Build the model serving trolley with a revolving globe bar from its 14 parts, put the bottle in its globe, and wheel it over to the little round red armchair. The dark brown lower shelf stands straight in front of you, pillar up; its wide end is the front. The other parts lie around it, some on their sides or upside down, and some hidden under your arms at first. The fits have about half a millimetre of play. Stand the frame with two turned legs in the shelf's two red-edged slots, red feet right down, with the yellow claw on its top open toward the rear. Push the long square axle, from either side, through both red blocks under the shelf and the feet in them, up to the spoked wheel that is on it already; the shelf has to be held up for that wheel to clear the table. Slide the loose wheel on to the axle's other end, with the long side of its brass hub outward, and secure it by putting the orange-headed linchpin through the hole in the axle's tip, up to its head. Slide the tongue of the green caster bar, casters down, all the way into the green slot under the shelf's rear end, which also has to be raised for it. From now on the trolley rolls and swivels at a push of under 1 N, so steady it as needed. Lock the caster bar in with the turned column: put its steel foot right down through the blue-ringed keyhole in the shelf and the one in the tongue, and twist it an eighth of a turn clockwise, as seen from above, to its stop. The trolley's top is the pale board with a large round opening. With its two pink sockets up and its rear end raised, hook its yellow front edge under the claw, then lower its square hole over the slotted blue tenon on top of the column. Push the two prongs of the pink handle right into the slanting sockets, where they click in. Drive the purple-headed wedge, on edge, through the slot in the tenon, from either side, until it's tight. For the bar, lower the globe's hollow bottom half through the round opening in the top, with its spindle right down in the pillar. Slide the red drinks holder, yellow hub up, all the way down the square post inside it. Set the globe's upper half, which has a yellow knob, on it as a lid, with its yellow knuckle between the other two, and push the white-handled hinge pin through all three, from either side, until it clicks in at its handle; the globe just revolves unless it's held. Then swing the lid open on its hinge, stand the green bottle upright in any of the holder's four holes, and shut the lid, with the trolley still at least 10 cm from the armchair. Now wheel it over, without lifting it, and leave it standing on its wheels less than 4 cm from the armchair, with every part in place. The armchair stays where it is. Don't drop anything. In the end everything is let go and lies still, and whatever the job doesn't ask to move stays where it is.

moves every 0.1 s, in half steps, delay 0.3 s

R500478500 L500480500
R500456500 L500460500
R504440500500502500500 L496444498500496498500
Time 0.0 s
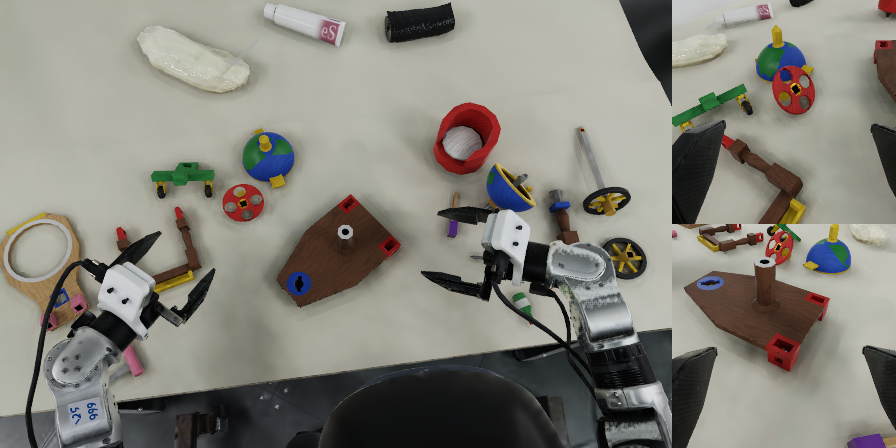C568 R530656307409530530530497595082e580641248 L452653303549523584584515448082e448642222

R508438501500506500500 L493440495498494498500
R526448499496518500500 L481452488492482497500
R542458499492530497500 L472462481489470495500
R557474499490538497500 L465476474485464494500
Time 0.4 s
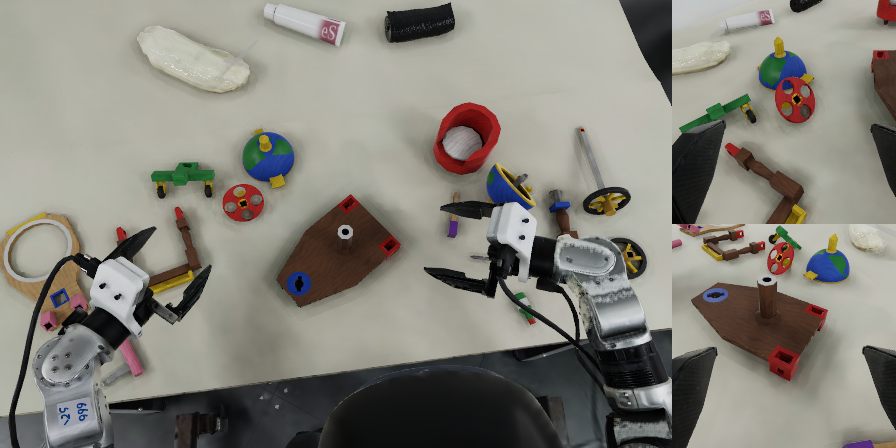C568 R530651307409530529530498595082e581640248 L452648303548524584584515448082e446640222

R561484497491542495500 L463484474485462494500
R565490497491544495500 L459490473485462494500
R566490500491544493500 L459494473485460494500
R566492500489544493500 L459496471483460494500
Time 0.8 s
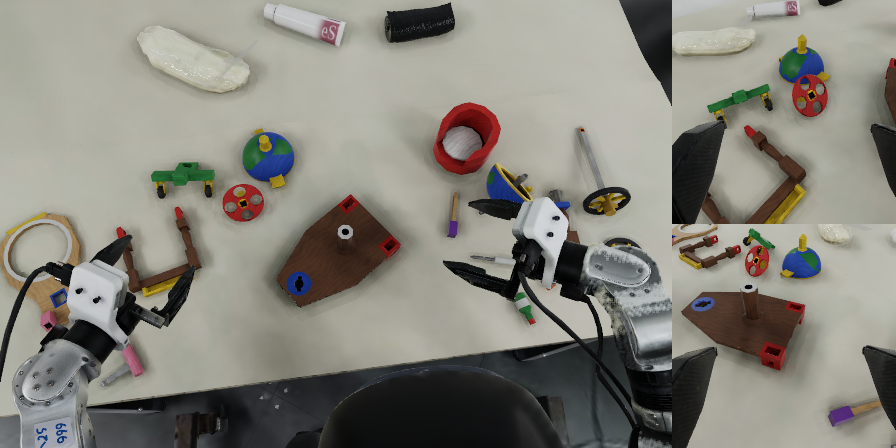C568 R538644306417534543547503588082e586637244 L447642299534530589592509462082e444637216

R569494498489544495500 L459500469483460494500
R569496496489544495500 L458502467481460494500
R569498496489546495500 L458504467481460494500
R569498494487546492500 L460504467480460496500
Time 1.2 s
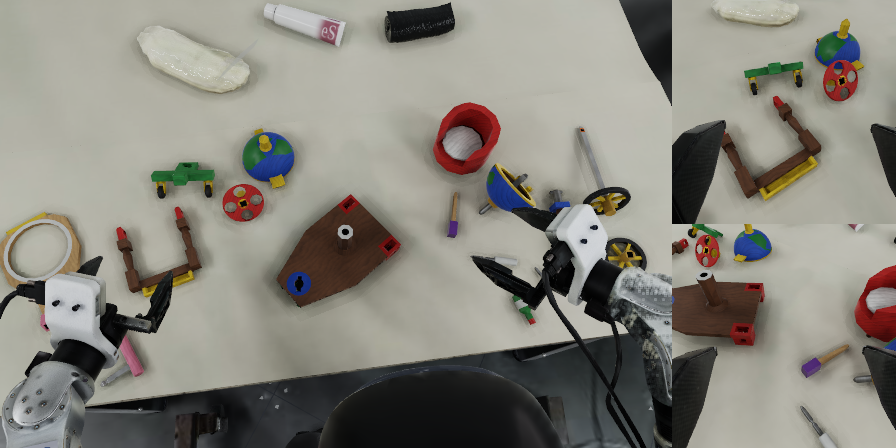C568 R549644306432541561568506573082e587636237 L441641295513538591599503484082e445636214

R569500492485546494500 L460510465479460493500
R569502492485544494500 L460518461479462493500
R569504492485544494500 L460526461477462493500e502506520
R570512490485546494500e499500506 L460530461477460493500e496496502
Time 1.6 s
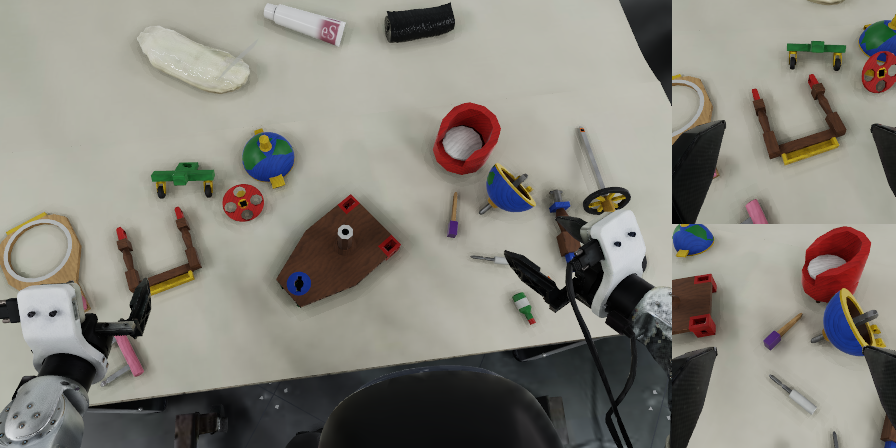C568 R560643305452547573585508551082e587637235 L434641290493547588600499508082e445637216

R570520488485546494500e500500502 L464528464479462492500
R568522488482544496500 L468524466481464492500
R570520490485544494500 L466524466481464492500
R541516491488526497500 L480518480487478492500e486472466
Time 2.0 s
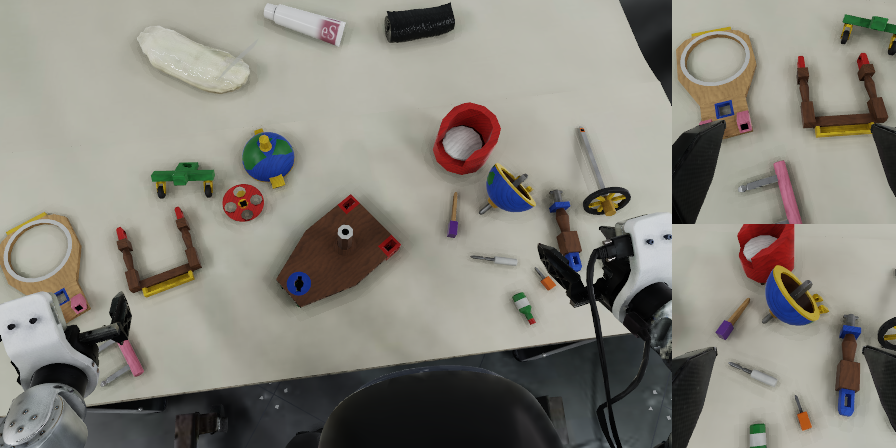C568 R572643305474555580596507526082e586638237 L426645284474558577594499533082e445638219

R537512492490524497500 L495510493495490495500e488472468
R541514493490526497500e514482482 L500500502
R541514493490526499500e519476476 L504498504
R527508497494518499500
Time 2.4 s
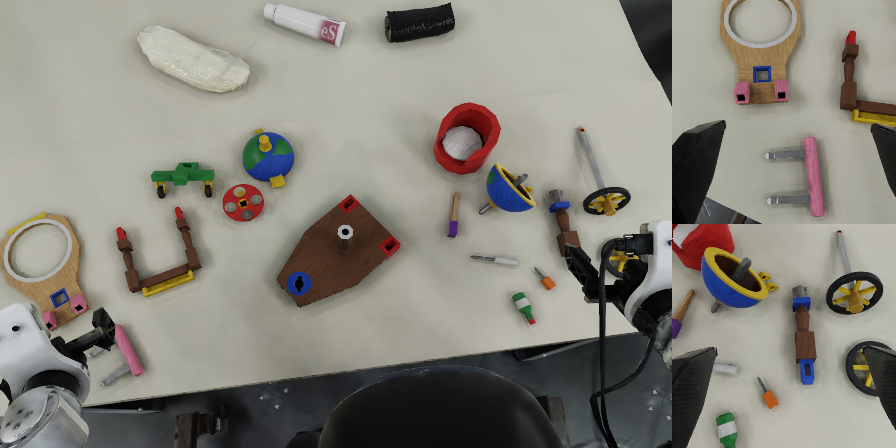C568 R580646304493560579600506505082e586638237 L421648279463566565587501549082e443636217

R518504500496514500500 Le492478481
R521506496494514499500 Le491474477
R523508495494514497500e516474480
R523508495494512497500e519470478 L500498504
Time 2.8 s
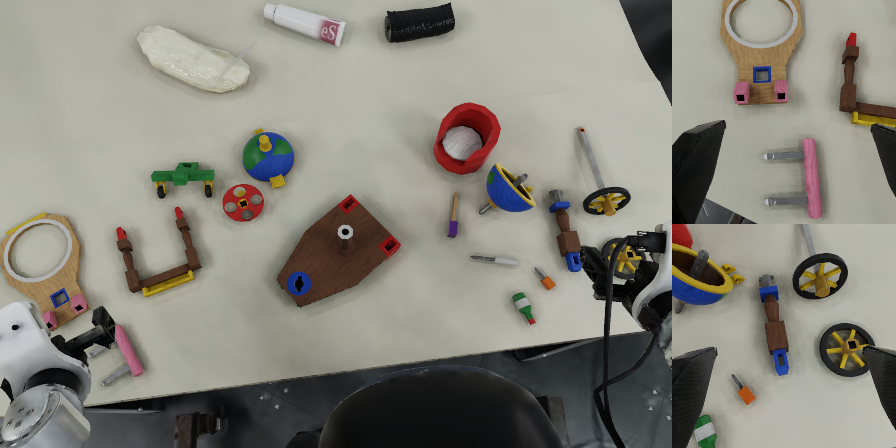C568 R587648303505564577599504490082e588635234 L421648279462566565586500550082e443634215

R520504498496512498500
R516502502498512500500 L496502496
R520506498496512500500
R514504498496508500500
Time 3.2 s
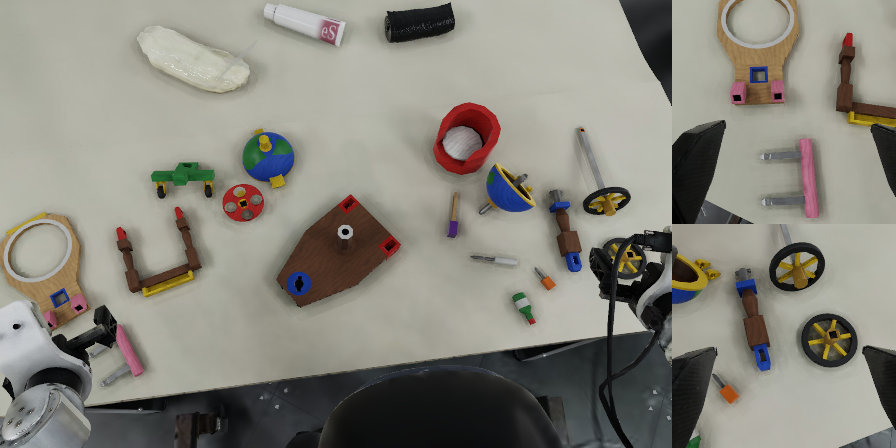C568 R590649302512566574598501482082e590632232 L421648279463566565587499550082e442631213

R510502499e507488495 Le497488494
R506500499e507488495 Le497490494
R506500499
R504500498
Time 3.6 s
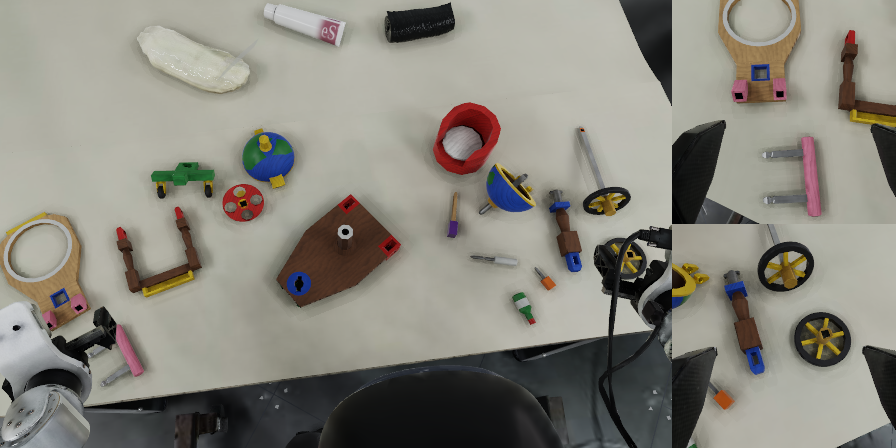C568 R592649302516567573597502477082e590631232 L421648279463566565587499550082e442631212

R504502498
R504502498
hold
hold
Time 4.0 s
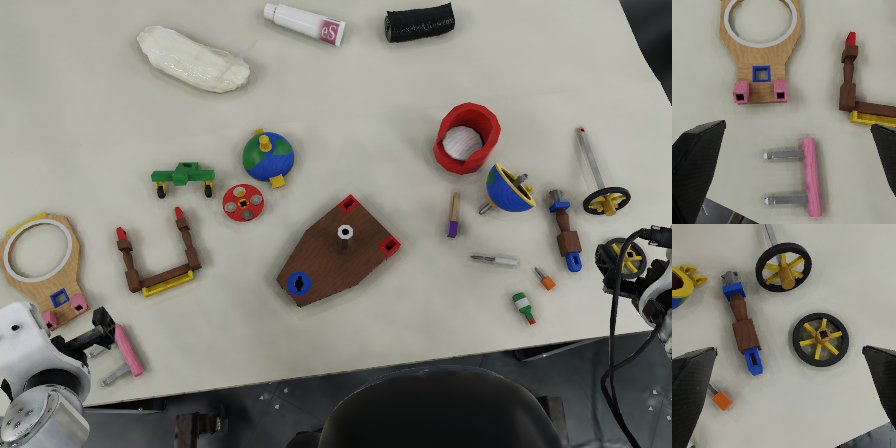C568 R593649302516567572597501477082e591630231 L421648279463566565587500550082e441630211

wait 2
L489480511516504500500
L475460521532506500500
L463440524539508509492
L461434524538512517492
L467430524535514524490
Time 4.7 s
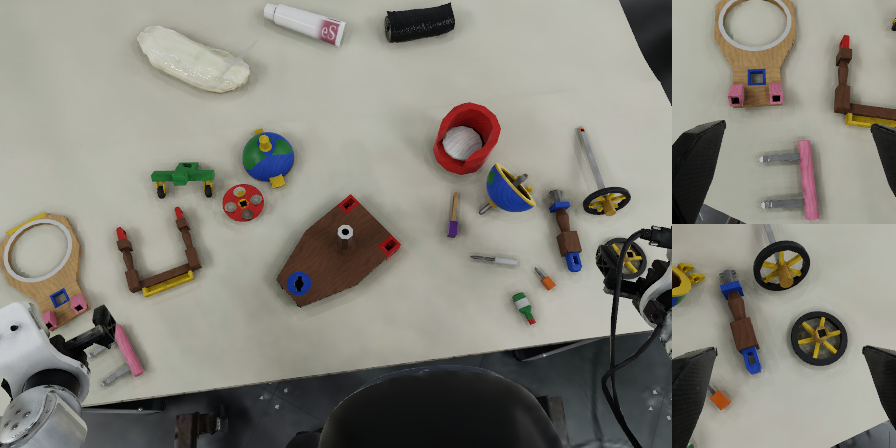C568 R593650302517567572597501476082e591630231 L421646280465563569588496548082e442630211

L475430525531518528494
L485432524527520531492
L492436521524522535494
L498444518520522535492
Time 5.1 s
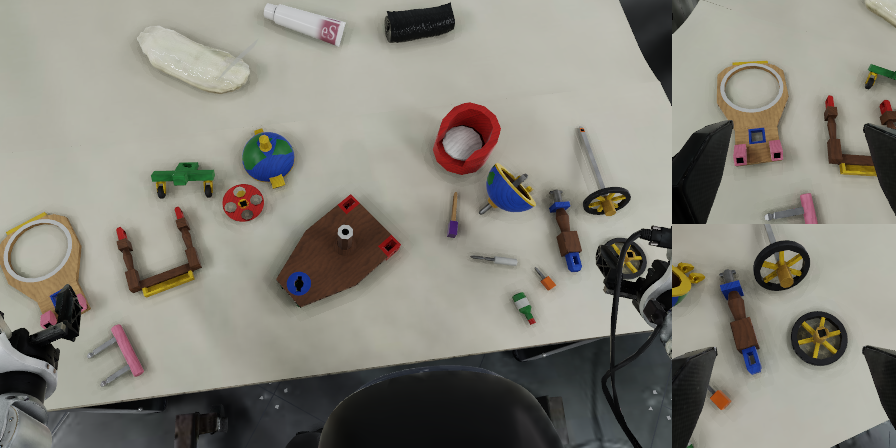C568 R593650302517567572597501476082e591630231 L416636285467543584592494539073e443631210

L506450519518524536494
L512456518514526538493
L514460516512526538495
L521466512508526537492
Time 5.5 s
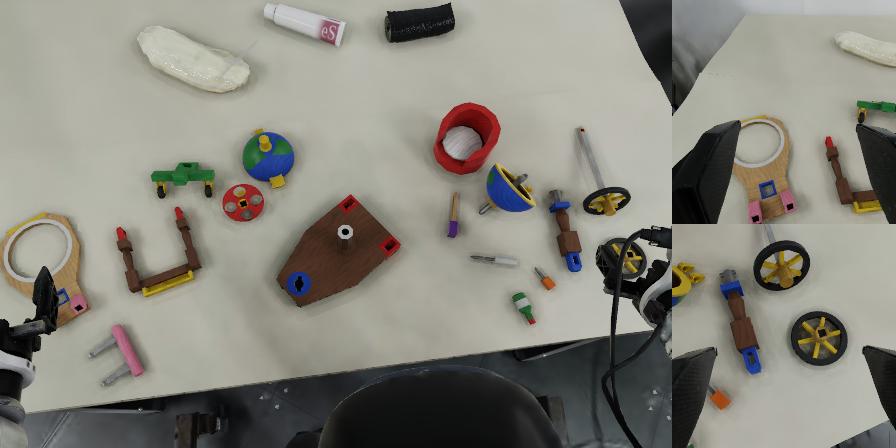C568 R593650302517567572597501476082e591630231 L415627288472527592596506527066e442630209

L523472511506526537494
L527480511504526539492
L527484511504526539494
L529490509502526538493
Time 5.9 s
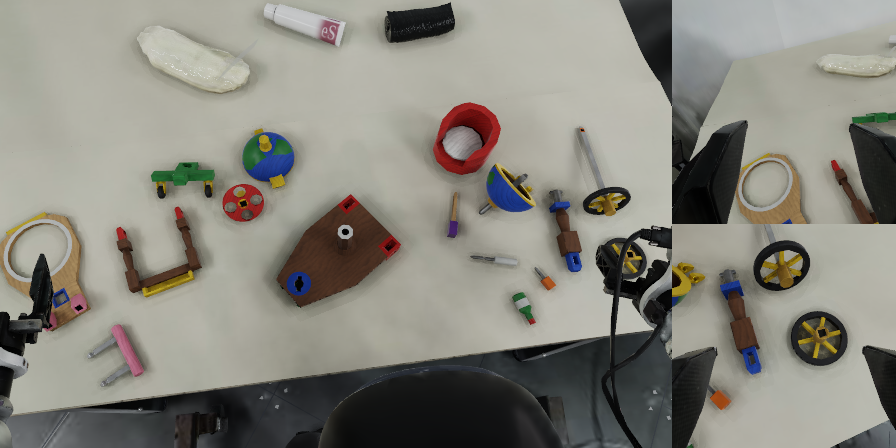C568 R593650302517568572597501476082e591630231 L419620291485514598595528510057e442628208

L529494507500524538495
L532500506498524538492
L532506504496524538494
L530512503496524538495
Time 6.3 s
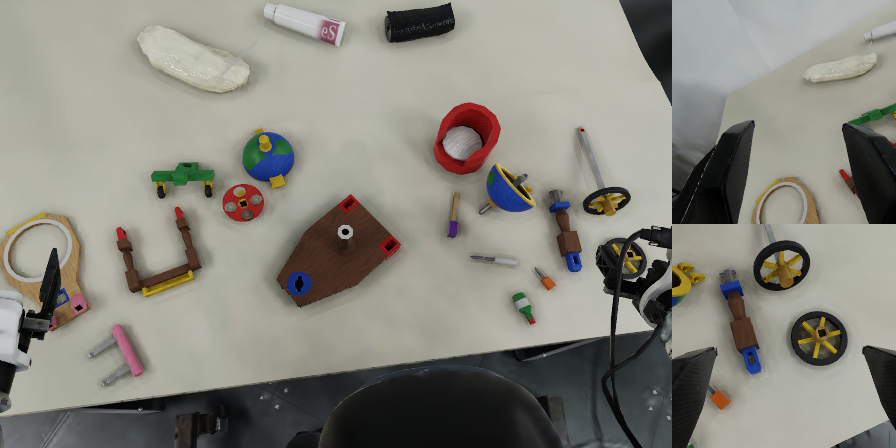C568 R593650302517568572597501476082e591630231 L424617293499511599587550495049e441626208

L530514503496524538500
L530518503494524538500
L528522501491524539500
L526526501491524539500
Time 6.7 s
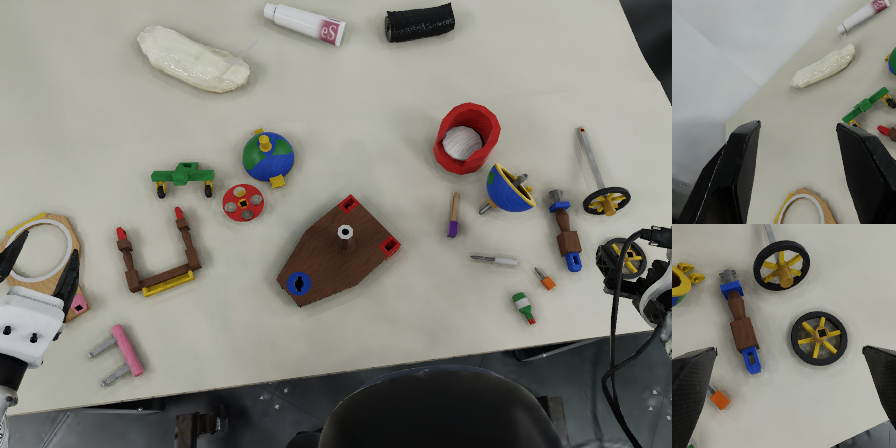C568 R593650302517568572597501476082e591630231 L430618294510515598573566483043e440625208

L524530501492522537500
L522532499490522537500
L520534498490522537500
L516536498490522537500
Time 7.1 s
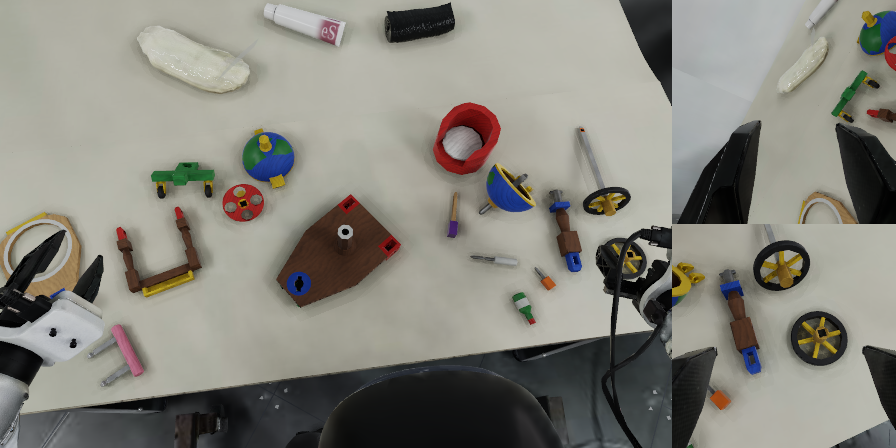C568 R593650302517568572597501476082e591630231 L436623295522525594549581467042e439623209

L514538498490520537500
L510540497490520537500
L508540497490520537500e494498513
L504540498490520537500e496498516
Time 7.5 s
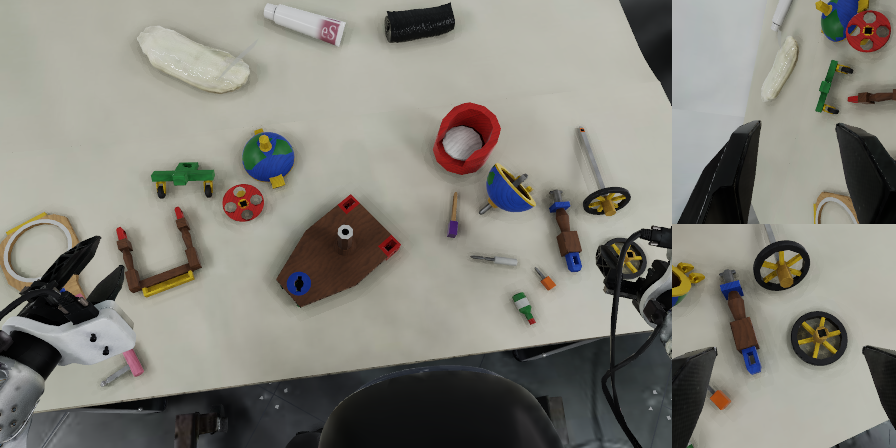C568 R593650302517568572597501476082e591630231 L440630294528537588523587456042e438620210

L504540498490520537500
L500544496487518539500
L498540498490518537500
L496538500490518537500
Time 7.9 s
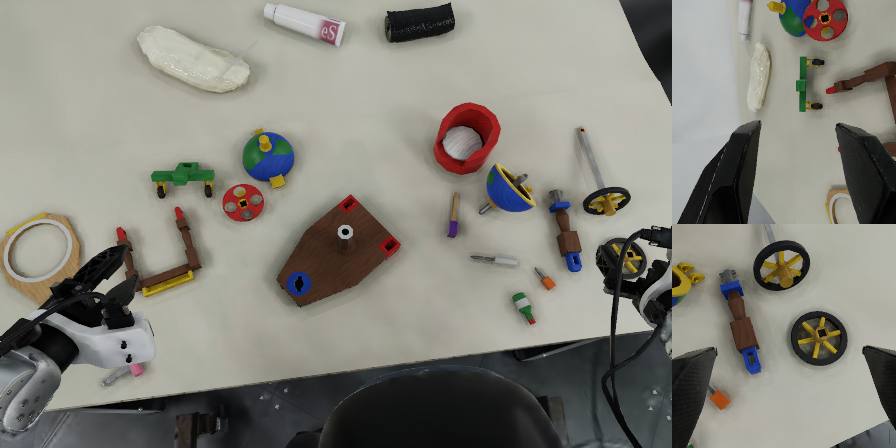C568 R593650302517568572597501476082e591630231 L443637294529550581496586448042e437619213

L492538501490518537500
L490538501490518537500
L486538500490518537500
L484536500488518537500
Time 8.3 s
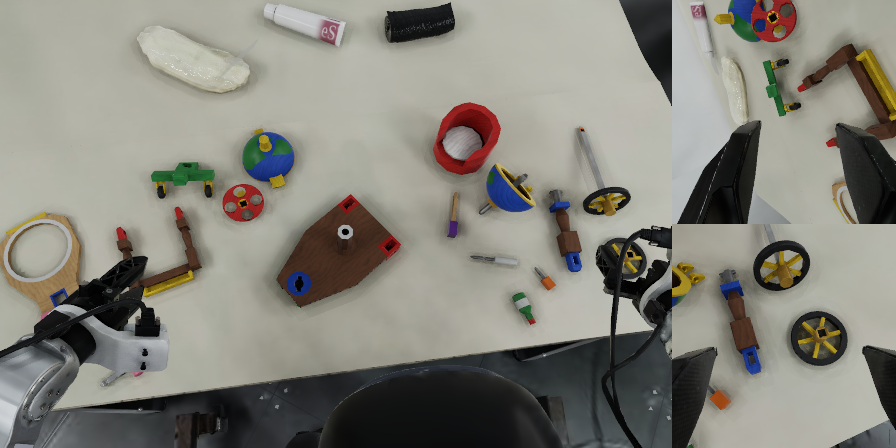C568 R593650302517568572597501476082e591630231 L443645293526562574472578444042e436617215

L482536502487518539500
L480534502488516537500
L476534501488516537500
L473530503490516537500
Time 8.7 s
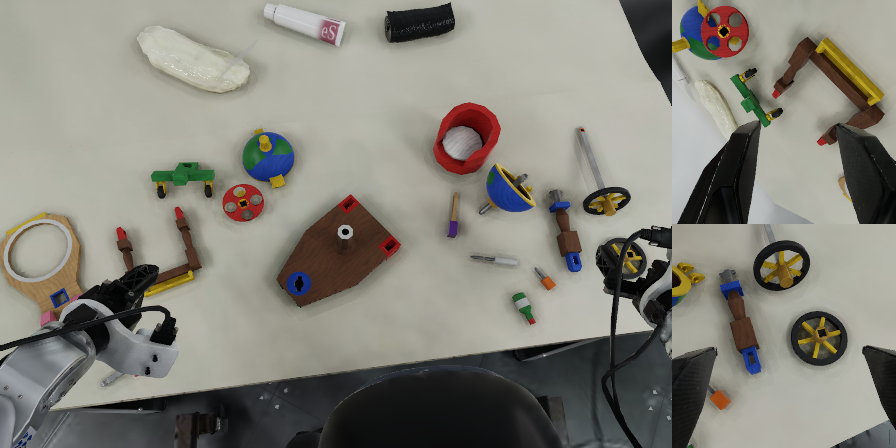C568 R593650302517568572597501476082e591630231 L442653292518575564445562444042e435614219

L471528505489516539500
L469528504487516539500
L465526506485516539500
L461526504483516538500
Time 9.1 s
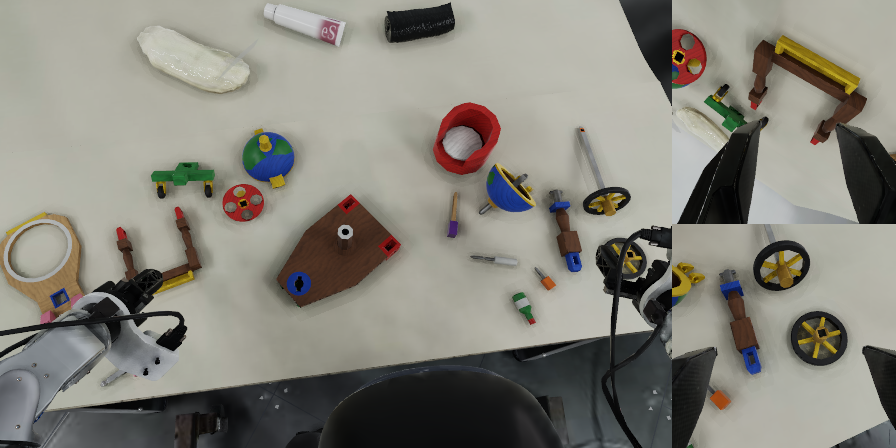C568 R593650302517568572597501476082e591630231 L439658293507582556425542448042e434611224

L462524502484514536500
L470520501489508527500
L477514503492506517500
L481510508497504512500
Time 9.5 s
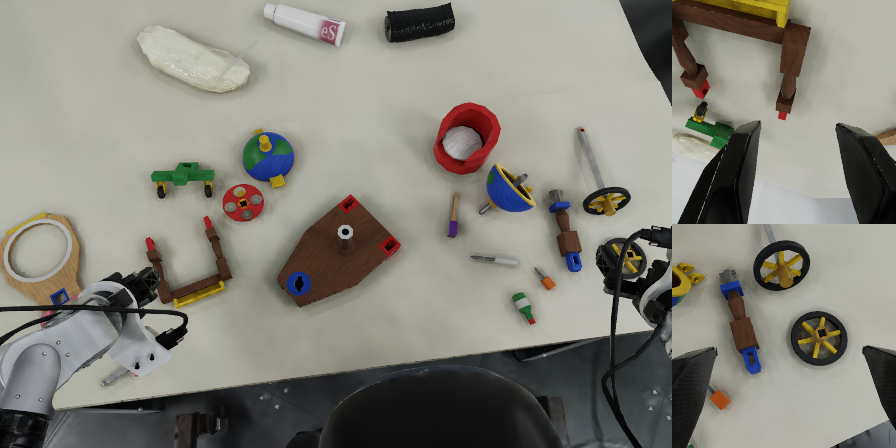C568 R593650302517568572597501476082e591630231 L434662295494586551412520456042e434611229

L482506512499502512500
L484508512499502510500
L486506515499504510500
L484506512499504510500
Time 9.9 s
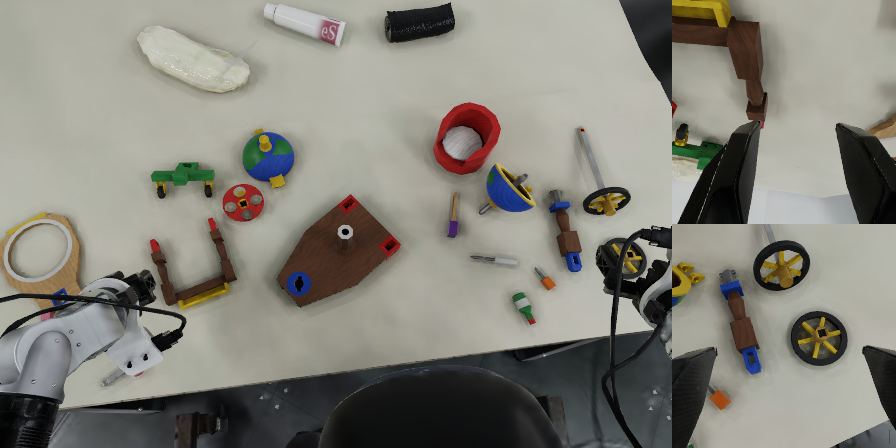C568 R593650302517568572597501476082e591630231 L431665295487588546409507460042e434613232

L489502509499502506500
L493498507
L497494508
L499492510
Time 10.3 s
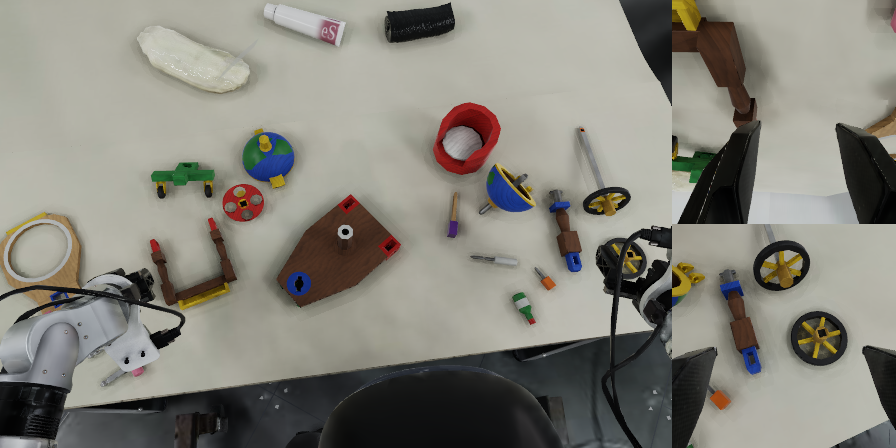C568 R593650302517568572597501476082e591630231 L429667296482588545407501462042e435615234

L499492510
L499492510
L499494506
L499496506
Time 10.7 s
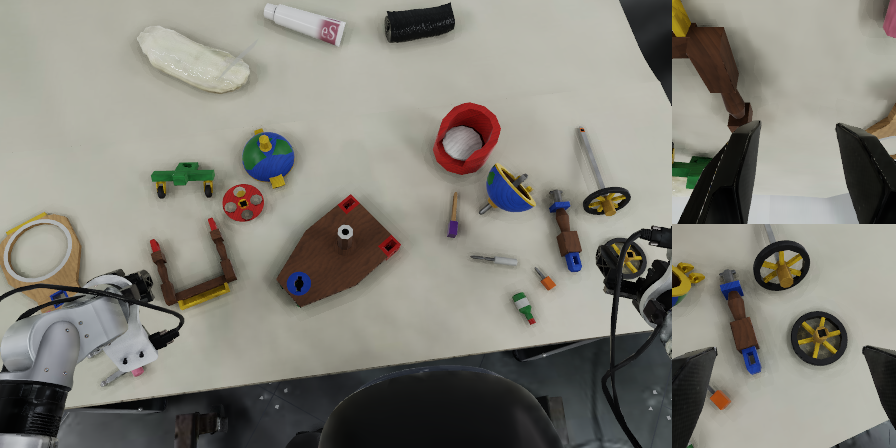C568 R593650302517568572597501476082e591630231 L429668296482588544407499463042e435615235

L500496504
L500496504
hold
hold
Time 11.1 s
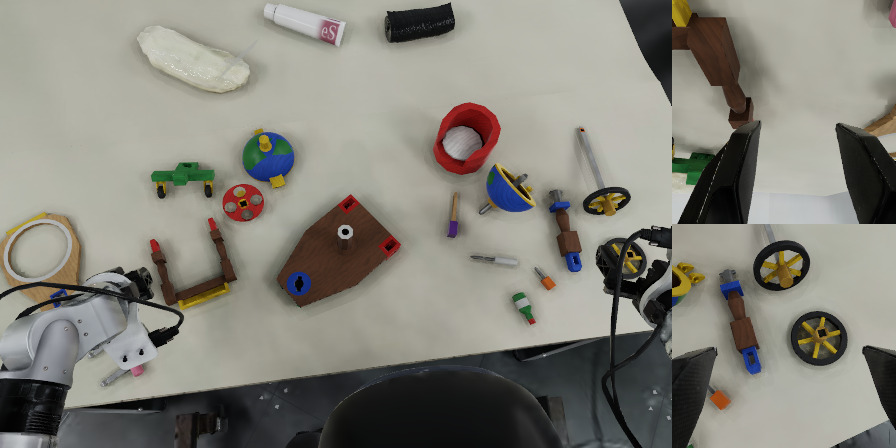C568 R593650302517568572597501476082e591630231 L428667297482588545407500462042e435615235

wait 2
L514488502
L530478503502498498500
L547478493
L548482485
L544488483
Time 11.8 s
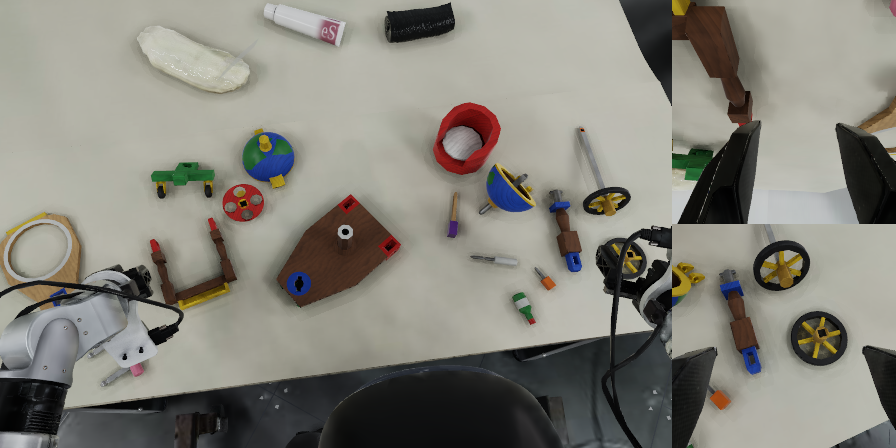C568 R593650302517568572597501476082e591630231 L428666297481587545408499462042e435615235

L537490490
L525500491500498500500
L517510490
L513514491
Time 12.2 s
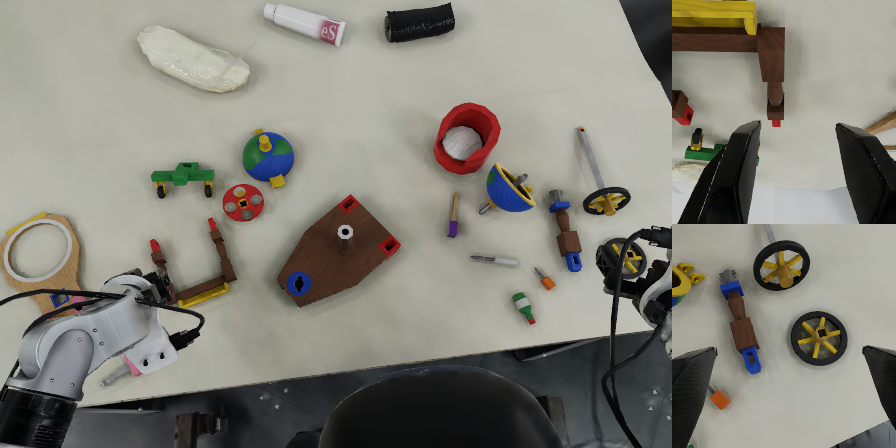C568 R593650302517568572597501476082e591630231 L436663295481587546408501461042e434614233

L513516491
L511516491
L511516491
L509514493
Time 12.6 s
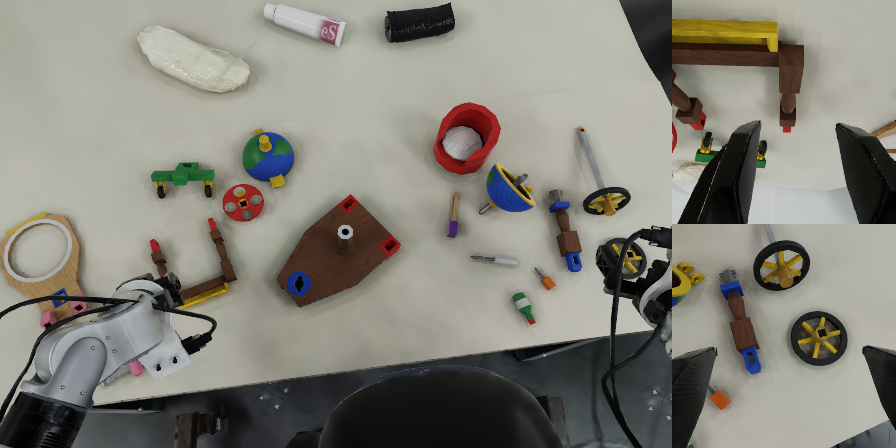C568 R593650302517568572597501476082e591630231 L439664294481587546408501460042e435615232

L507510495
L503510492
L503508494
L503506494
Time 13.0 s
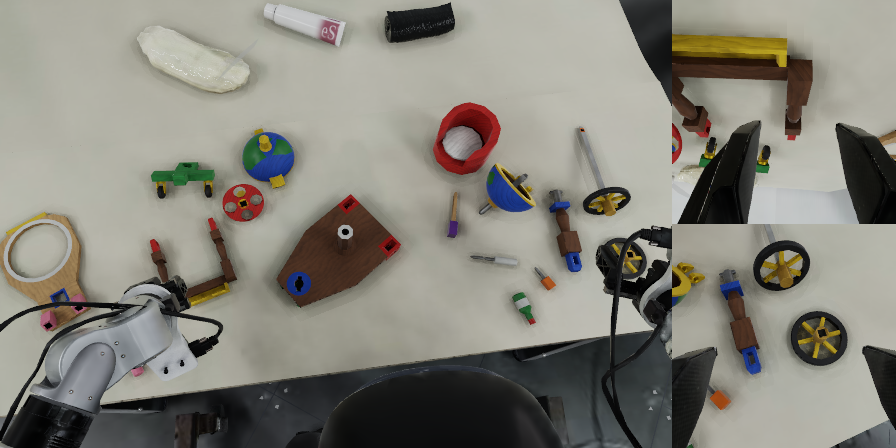C568 R593650302517568572597501476082e591630231 L441666293481587546408501460042e435617232

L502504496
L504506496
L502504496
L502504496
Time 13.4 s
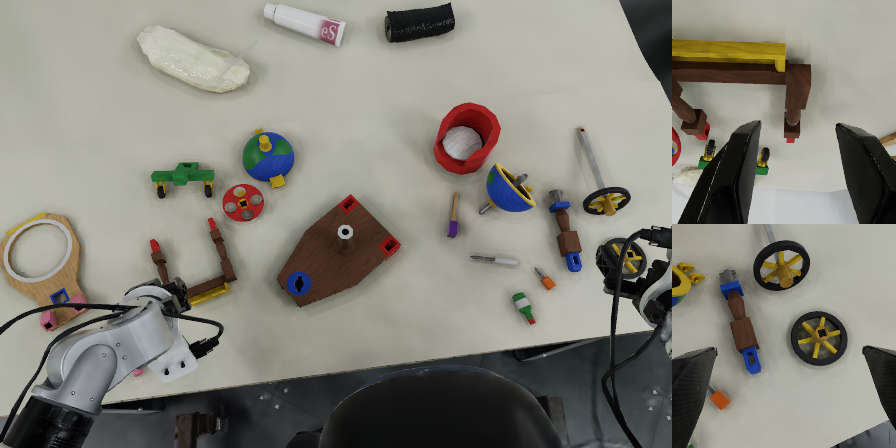C568 R593650302517568572597501476082e591630231 L441666293481587546408501460042e435617231

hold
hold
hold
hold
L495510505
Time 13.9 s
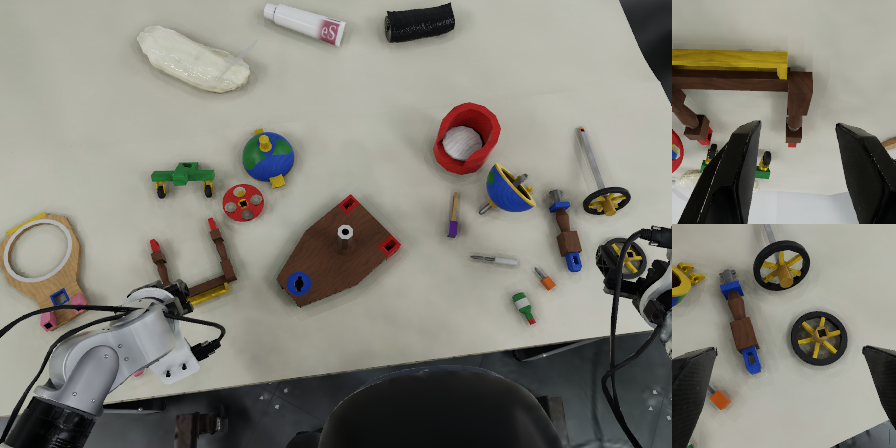C568 R593650302517568572597501476082e591630231 L441667292481587545408501460042e435617231

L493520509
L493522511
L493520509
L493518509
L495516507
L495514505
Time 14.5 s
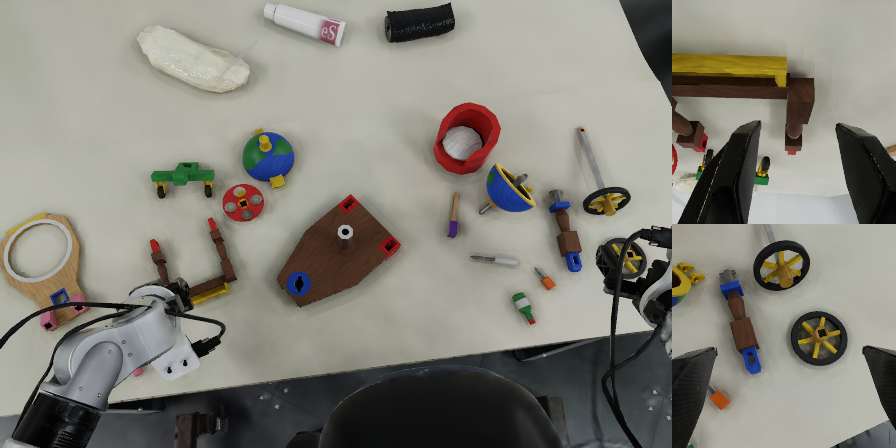C568 R593650302517568572597501476082e591630231 L441670294481587546408501460042e435619232

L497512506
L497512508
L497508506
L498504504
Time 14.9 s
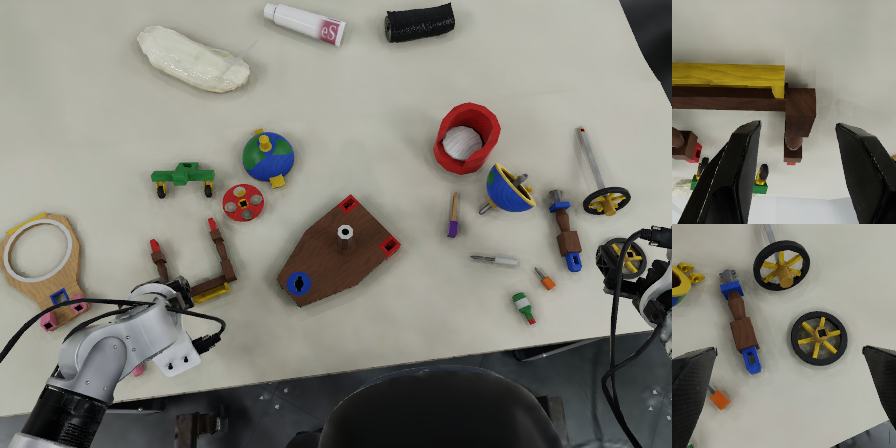C568 R593650302517568572597501476082e591630231 L440672295481587545408501460042e436621234

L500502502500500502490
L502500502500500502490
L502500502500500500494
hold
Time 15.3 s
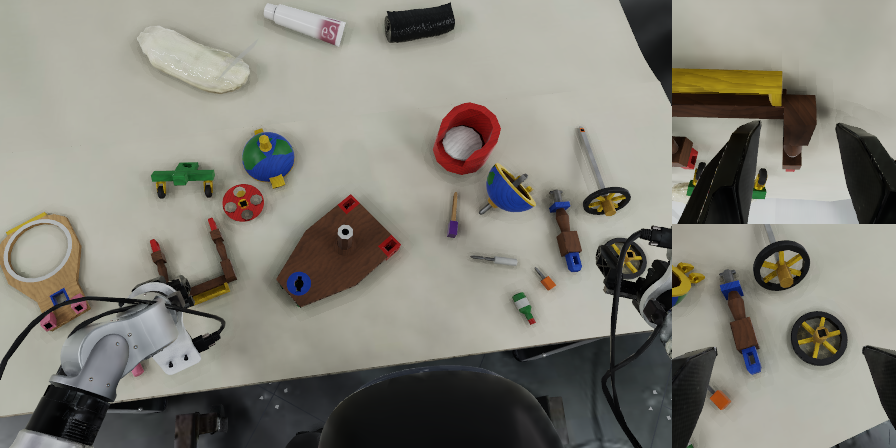C568 R593650302517568572597501476082e591630231 L439674296481587545408500460040e436622234

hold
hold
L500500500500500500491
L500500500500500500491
